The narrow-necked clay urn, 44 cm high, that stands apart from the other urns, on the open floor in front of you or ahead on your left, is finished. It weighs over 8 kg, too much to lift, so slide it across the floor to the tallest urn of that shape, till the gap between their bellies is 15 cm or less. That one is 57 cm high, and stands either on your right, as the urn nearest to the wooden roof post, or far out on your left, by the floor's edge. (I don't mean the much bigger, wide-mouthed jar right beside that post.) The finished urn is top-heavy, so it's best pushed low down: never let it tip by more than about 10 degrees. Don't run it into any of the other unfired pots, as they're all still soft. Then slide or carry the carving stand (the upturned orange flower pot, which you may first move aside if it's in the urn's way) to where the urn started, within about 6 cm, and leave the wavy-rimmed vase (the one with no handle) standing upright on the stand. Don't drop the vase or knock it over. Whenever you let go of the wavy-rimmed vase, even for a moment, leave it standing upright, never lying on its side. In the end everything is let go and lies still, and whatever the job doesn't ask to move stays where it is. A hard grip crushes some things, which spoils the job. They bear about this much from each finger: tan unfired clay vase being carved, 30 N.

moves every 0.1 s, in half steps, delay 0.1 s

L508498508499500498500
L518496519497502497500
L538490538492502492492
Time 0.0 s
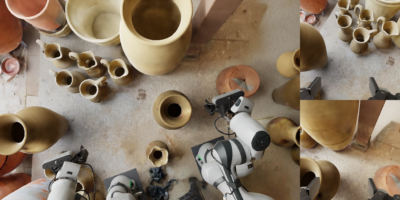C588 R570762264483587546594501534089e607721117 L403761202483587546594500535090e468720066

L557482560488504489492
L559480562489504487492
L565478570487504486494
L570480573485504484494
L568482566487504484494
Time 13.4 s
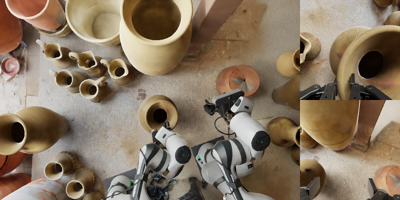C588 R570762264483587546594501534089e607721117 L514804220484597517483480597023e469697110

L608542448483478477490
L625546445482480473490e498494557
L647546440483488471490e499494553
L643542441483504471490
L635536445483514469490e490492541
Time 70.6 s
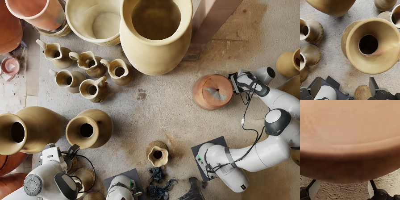C588 R633894289464592488464498593089e642738227 L400771192501600505551495586089e481704100

R382482452491496512500
R375486448491496512500
R366490444489496512500
R366496444489496512500
R366498444488496514500
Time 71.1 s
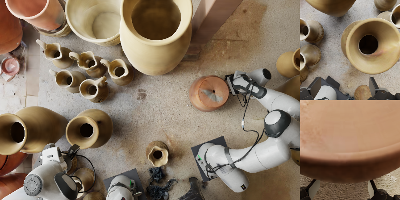C588 R626892287464593488464498593089e640735226 L400771192501600505551495586089e481704100

R371496445488496514500
R378500445488496514500
R381500448488496514500
R381502448488496514500
R375502446488496514500e476492515
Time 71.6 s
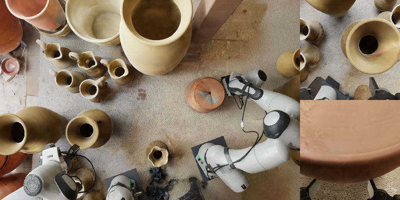C588 R620891285464593488464498593089e638732226 L400771192501600505551495586089e481704100

R366502442488496514500e474490514
R366496442488496514500
R368498442488496514500
R366494442488496514500e472486514
R368494440488496514500e472484514
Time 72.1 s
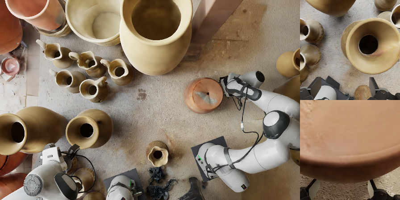C588 R617890284465593488464498593089e637731226 L400771192501600505551495586089e481704100

R367496440488496514500
R374498442488496514500
R384498446488496514500
R378494445489496512500
R367494440489496512500
